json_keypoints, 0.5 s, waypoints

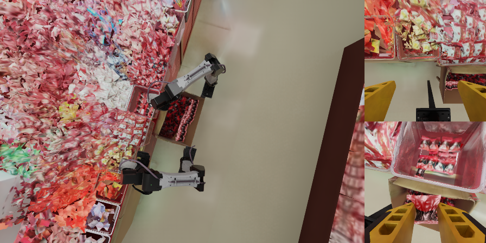R 275 -15 187, 36 20 -91, 21 -97 -13, 30. L 281 341 306, 49 -1 -87, 0 -100 1, 94. Camera 95 114 1182, 2 -7 -100, -96 -29 0
{"right": {"points": [232.1, -39.0, 296.0, 269.9, 9.5, 189.9, 280.5, -39.5, 183.3]}, "left": {"points": [222.6, 342.9, 410.9, 280.9, 284.2, 306.9, 281.4, 398.2, 305.4]}}

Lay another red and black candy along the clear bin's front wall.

{"right": {"points": [270.2, -32.3, 305.4, 318.6, 10.8, 201.6, 323.3, -36.8, 195.2]}, "left": {"points": [222.7, 342.9, 411.1, 281.1, 284.2, 307.2, 281.6, 398.2, 305.6]}}
